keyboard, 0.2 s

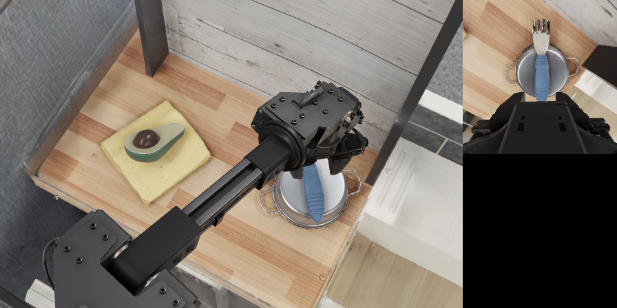R 96 725 297, 3 100 3, 99 -3 10, 33. Camera 843, 0 92 39, 100 0 0

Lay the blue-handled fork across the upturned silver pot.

> a1 r1
